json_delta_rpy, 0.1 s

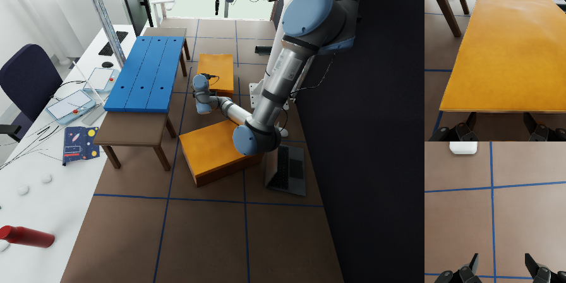R 393 -839 201, 3 9 -100, -5 -99 -9, 87. L 446 134 94, -6 -53 -84, -100 2 6, 88. Camera 378 1113 1013, 1 -56 -83, -100 -3 1

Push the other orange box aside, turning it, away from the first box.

{"right": {"position": {"x": 0.2, "y": 5.5, "z": -1.6}, "rotation": {"roll": 0.1, "pitch": 0.6, "yaw": -0.3}}, "left": {"position": {"x": 1.8, "y": -5.5, "z": 0.0}, "rotation": {"roll": 0.0, "pitch": -0.1, "yaw": -0.6}}}
